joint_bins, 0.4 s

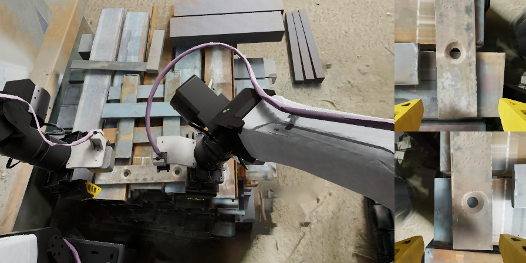R joints 52 106 68 -37 -20 -42, 190 51 35, -13 38 -91, 99 13 -9, 65. L joints 13 78 37 -57 24 96, 172 250 34, -2 -43 -90, -99 -12 8, 66. Camera 52 -2 554, 41 9 -91, 11 -99 -5

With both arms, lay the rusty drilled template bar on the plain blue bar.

128 131 123 136 131 129 180 127 132 122 138 128 127 178
